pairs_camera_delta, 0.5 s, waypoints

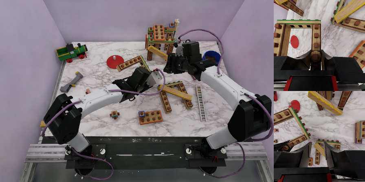R 173 -121 833, -38 -25 89, 93 -13 36, 45. L 14 -36 843, 34 -24 91, 51 86 4, 31. Camera 848, 0 -48 -88

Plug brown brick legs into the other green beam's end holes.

R: position x=-1 y=-5 z=-4 rotation rx=+0.9 ry=-0.5 rz=+0.4 grip=-1 | L: position x=-29 y=+39 z=+0 rotation rx=-7.6 ry=-9.9 rz=-24.6 grip=-31
